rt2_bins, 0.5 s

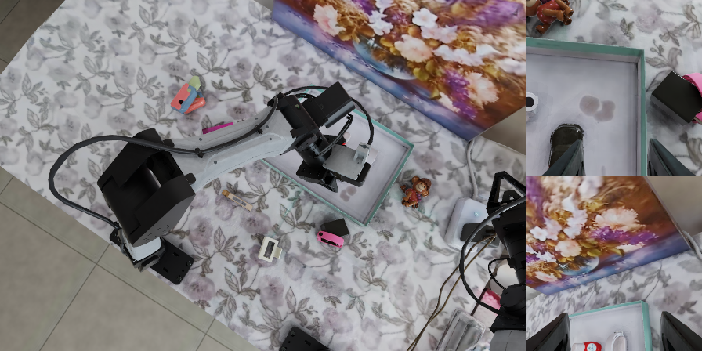R 443 -278 250, 83 37 -42, 1 -76 -65, 58. L 347 -45 108, -4 -68 -73, -99 -4 10, 41. Camera 161 21 769, 16 11 -98, 53 -85 -1

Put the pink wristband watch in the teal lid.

0 128 128 128 128 128 128 105 83 105 123 174 136 142 149
